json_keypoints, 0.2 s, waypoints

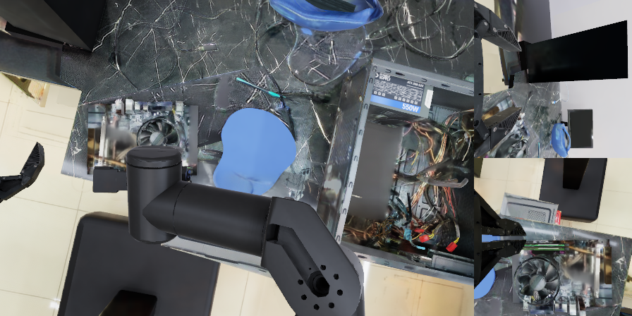R 343 -87 68, 0 1 -100, 98 20 0, 9. L 371 232 156, 96 -12 -25, -13 -99 -3, 108. Camera 357 -173 950, 7 -5 -100, 23 -97 7
{"right": {"points": [343.3, -88.1, 187.5, 329.0, -90.4, 67.5, 357.9, -84.4, 67.6]}, "left": {"points": [256.0, 246.8, 185.2, 362.9, 168.7, 154.0, 379.9, 295.6, 157.2]}}

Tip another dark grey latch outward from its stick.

{"right": {"points": [348.2, -124.7, 186.4, 333.6, -127.4, 66.3, 363.3, -121.3, 66.4]}}
